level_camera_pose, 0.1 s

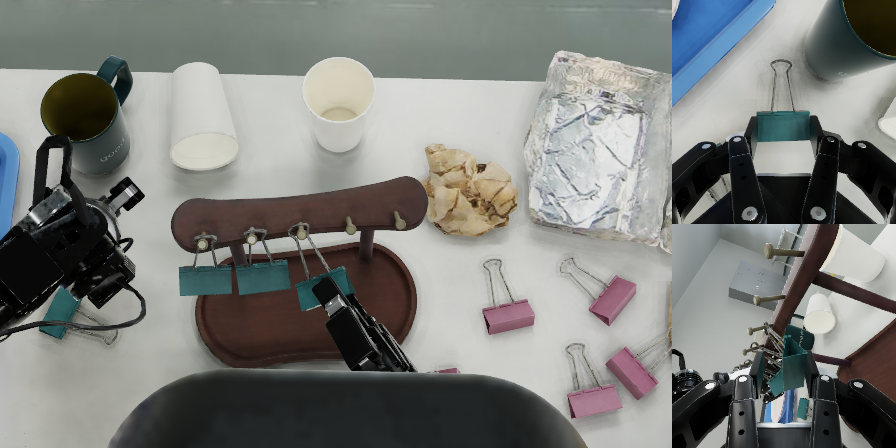R -1 982 295, -53 11 84, 33 94 9, 40. L -265 1096 408, -18 89 42, 74 -16 65, 50. Camera 1149, 0 94 35, 100 0 0
R500745324447511584533594509040 L434774352482589542574484565050

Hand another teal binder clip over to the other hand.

R501746322445511583538591514040 L433769349490585552571469563008
